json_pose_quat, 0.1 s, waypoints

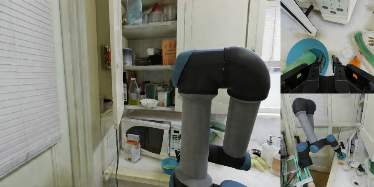R 382 -184 71, 50 -5 -86, -46 -86 -22, 20. Camera -137 438 579, 84 -53 -12, -54 -84 0
{"arm": {"position": [0.382, -0.184, 0.071], "rotation": [0.045, -0.930, 0.257, -0.258], "gripper": 0.020}}

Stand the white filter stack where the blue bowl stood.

{"arm": {"position": [0.402, -0.149, 0.169], "rotation": [0.071, -0.858, 0.426, -0.276]}}
